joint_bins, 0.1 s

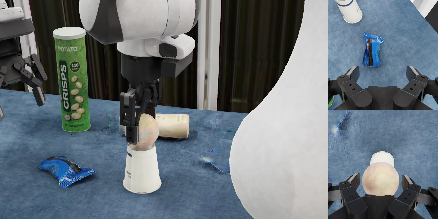R joints 31 13 6 -130 0 145 89, 433 74 119, 0 3 -100, -99 14 0, 76. L joints -10 15 28 -126 -27 114 112, 450 324 129, -25 -40 -88, -85 52 0, 85. Camera -420 -162 550, 89 20 -41, 22 -98 0

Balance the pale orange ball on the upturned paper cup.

128 127 128 128 129 127 127 255 128 128 128 128 128 128 128 254
